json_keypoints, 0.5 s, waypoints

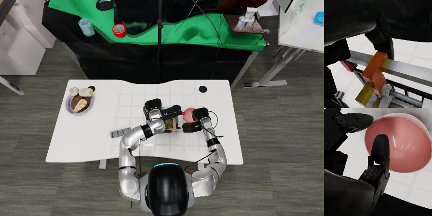R 354 -222 84, -9 -4 -100, 95 31 -10, 17, tips -8 75 126, 1 101 124, -44 50 62. L 374 -5 207, -8 -19 -98, -99 13 6, 79, tips -19 -39 126, -22 -132 126, -52 -47 58. Camera 1 3 1077, 42 -2 -91, -8 -100 -2
{"right": {"points": [363.9, -216.8, 203.4, 336.1, -227.5, 85.7, 370.9, -216.1, 82.2], "thumb": [-7.9, 74.6, 126.3], "index": [1.5, 101.0, 124.2], "middle": [-43.8, 50.5, 62.1]}, "left": {"points": [384.4, 18.2, 324.6, 325.1, 1.6, 210.2, 423.6, -11.2, 204.3], "thumb": [-18.9, -38.9, 126.3], "index": [-21.7, -132.3, 125.5], "middle": [-51.6, -47.5, 58.4]}}

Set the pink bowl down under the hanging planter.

{"right": {"points": [363.8, -216.8, 203.2, 333.1, -228.6, 85.9, 373.8, -215.2, 81.7], "thumb": [-7.8, 75.4, 126.1], "index": [1.6, 100.6, 124.1]}, "left": {"points": [385.3, 20.8, 327.6, 324.4, 3.9, 212.5, 429.8, -9.0, 207.7], "thumb": [-19.0, -38.5, 126.3]}}
